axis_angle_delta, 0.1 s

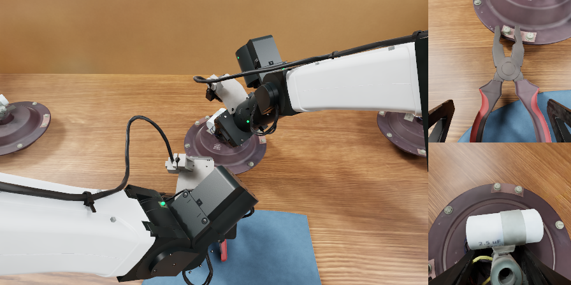R 439 -7 87, 42 43 -80, 74 -67 3, 39. L 269 44 63, 70 1 -72, -2 -100 -3, 92. Camera 1 -1 531, 67 3 -74, 3 -100 -1

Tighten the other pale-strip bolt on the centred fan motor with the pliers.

right position: 0.0 0.0 0.0; gripper: 3.1
left position: 0.3 -0.6 0.1; rotation: -0.27 -0.15 0.95 1.4; gripper: 9.3
